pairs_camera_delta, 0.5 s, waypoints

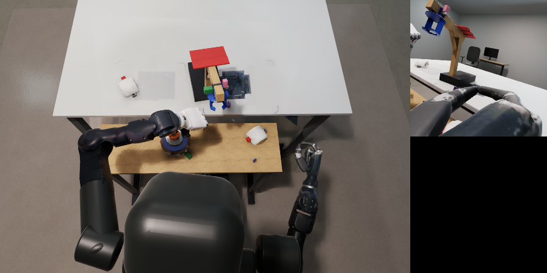R 350 22 1005, -58 -80 16, 81 -58 2, 0, tips -1 99 165, 6 127 168, -6 102 117, -26 105 118, -44 107 116. L -33 -19 1041, 2 34 94, 88 -45 14, 51, tips -6 70 182, -5 141 187, 9 98 122, 27 101 123, 45 104 119. Camera 1085, 0 -37 -93

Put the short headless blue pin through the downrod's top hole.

R: position x=+0 y=+0 z=+0 rotation rx=+0.1 ry=+0.0 rz=+0.1 thumb thumb_x=+0 thumb_y=+0 thumb_z=+0 index index_x=+0 index_y=+1 index_z=+0 ring ring_x=+0 ring_y=+0 ring_z=+0 little little_x=+0 little_y=+0 little_z=+0 | L: position x=+90 y=+25 z=+31 rotation rx=-9.2 ry=+3.9 rz=-6.7 grip=-15 thumb thumb_x=+0 thumb_y=+5 thumb_z=+0 index index_x=+0 index_y=-5 index_z=-1
